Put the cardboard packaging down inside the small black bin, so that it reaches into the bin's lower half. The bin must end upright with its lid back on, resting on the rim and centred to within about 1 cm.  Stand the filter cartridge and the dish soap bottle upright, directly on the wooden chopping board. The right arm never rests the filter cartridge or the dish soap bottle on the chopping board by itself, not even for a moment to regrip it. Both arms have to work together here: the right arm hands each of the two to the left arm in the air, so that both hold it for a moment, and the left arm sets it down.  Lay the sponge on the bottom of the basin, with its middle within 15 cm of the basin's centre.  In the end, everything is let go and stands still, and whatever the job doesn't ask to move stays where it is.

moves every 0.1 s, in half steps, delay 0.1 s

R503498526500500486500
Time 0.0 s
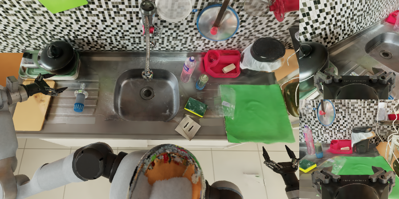C569 R640717281494528596600501506102e573728170 L387716361557558558572500430102e374686233

R505494554501498474500
R500486587501494460490e542500511
R503484606500494448490e552498516
R498486617499492444486
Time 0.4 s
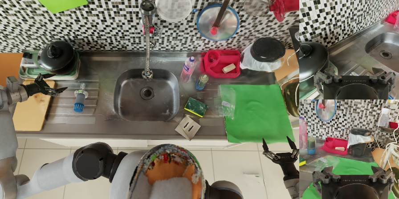C569 R643716294501529596597478506098e578728172 L387716361557558558572500430102e374686233

R499482623501492441490
R497482625501492441487
R495480627501492441491
R497482627499492442488
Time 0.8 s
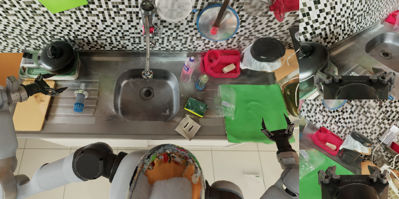C569 R646713322512527596574434509080e594728180 L387716361557558558572500430102e374686233

R499484625499492442491
R501486625499492442488
R501490625499492442491
R502490619499492444488
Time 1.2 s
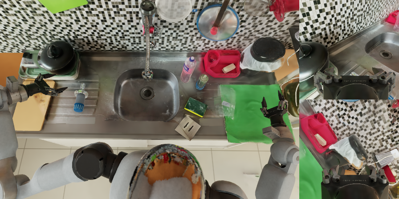C569 R647709347519520596537408512067e612723193 L387716361557558558572500430102e374686233

R504492614500494448492
R503492592499496458492
R503496574498496466495
R505496540500498482500
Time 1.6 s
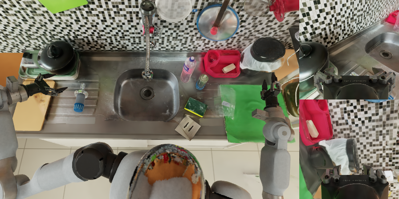C569 R648708367521514597505401513057e623719205 L387716361557558558572500430102e374686233

R501500512
hold
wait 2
R505506528
R512510553
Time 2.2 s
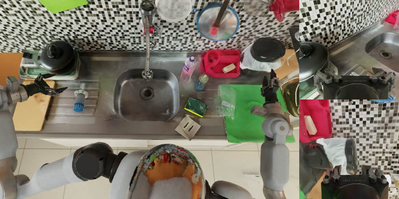C569 R649708370521514597503401513056e624719212 L387716361557558558572500430102e374686233

R519512572
R522514580
R516512567
R512510549
